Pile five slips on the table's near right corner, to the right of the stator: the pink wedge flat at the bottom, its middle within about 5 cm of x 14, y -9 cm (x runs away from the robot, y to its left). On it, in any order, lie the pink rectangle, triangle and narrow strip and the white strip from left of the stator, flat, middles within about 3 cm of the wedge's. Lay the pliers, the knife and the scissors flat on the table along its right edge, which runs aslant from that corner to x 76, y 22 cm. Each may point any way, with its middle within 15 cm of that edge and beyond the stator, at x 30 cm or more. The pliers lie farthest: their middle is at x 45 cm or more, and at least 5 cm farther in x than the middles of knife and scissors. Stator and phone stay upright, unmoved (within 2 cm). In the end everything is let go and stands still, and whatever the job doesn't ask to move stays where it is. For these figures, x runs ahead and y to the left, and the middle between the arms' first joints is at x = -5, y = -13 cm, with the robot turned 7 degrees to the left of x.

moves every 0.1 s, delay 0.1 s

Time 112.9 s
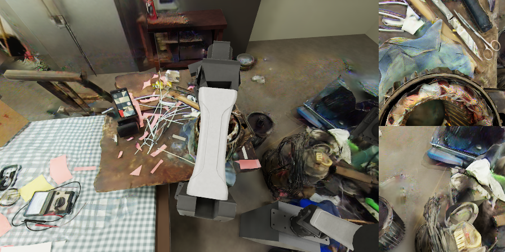C558 R652632319547565560580497440047 L523612331507588547594479527049

L462516506492473499500
L463517507492473499500
L463520506491473498500
L463521506491473498500
L462521505492473497500
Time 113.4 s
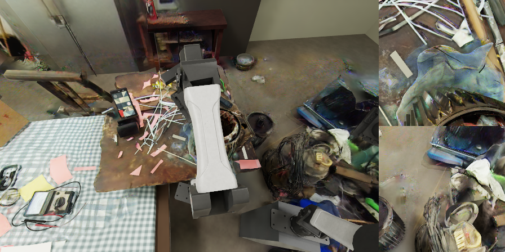C558 R652632319547565560580497440047 L506618333492592539576480562049

L461521505493473497500
L461522504493473497500
L461522504494474497500
L461524502494474496500
L460524500494473496500
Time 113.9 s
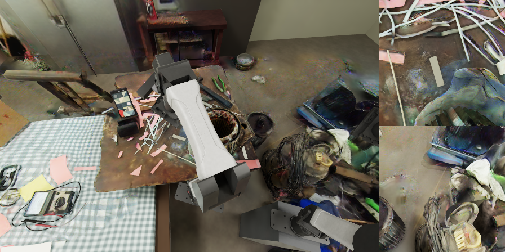C558 R652632319547565560580497440047 L491625333486595527550483585049

L461525498494473495500
L461525498495473495500
L461526495495473495500
L461527493495473495500
L462528491495473495500
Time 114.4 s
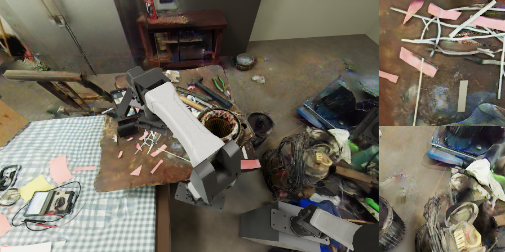C558 R652632319547565560580497440047 L476633330485598516517486598049

L463529489495473494500
L464530487496473494500
L464530486496473494500
L466531484496474494500
L467531483497474494500
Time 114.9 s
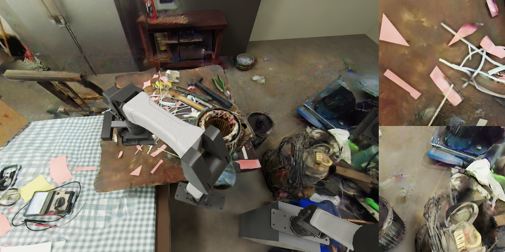C558 R652632319547565560580497440047 L462642323489599507482491598049

L469532480497474494500
L470532479497474493500
L479524487498481495500
L482523488498483496500
L485521488498484496500
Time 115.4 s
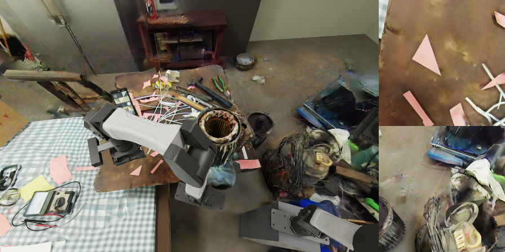C558 R652632319547565560580497440047 L453650316494600502458495591049

L485522486498484495500
L487520488498487496500
L491518491498489496500
L493516493499490496500
L493516493499491496500
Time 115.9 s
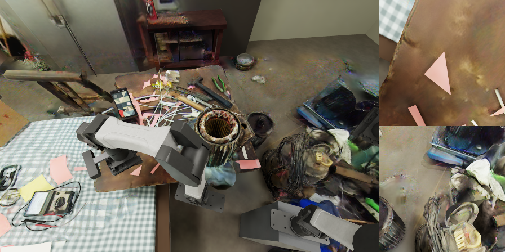C558 R652632319547565560580497440047 L449654311497600501444498583049

L493516492499491496500
L495515493499492496500
L495515494499492497500
L495515494499492496500
L496514496499493496500
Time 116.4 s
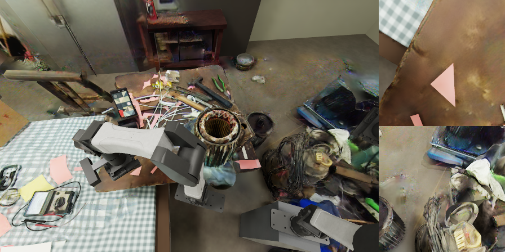C558 R652632319547565560580497440047 L447657308499600500439499579049

L497512498499495497500
L498510499499497498500
L499509500499497498500
L500509499499497498500
L500508499499498498500
